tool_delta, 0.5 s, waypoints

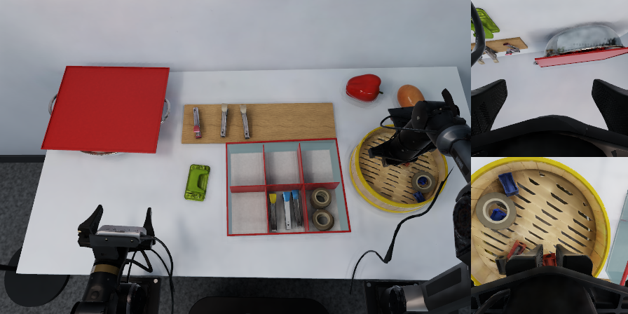R 339 788 309, 0 100 0, -100 0 -9, 19. L -282 709 168, -1 37 93, -99 -12 4, 100. Camera 854, -5 92 38, 100 5 0

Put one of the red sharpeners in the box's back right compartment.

R506640463485500506481 L500500500500500500500
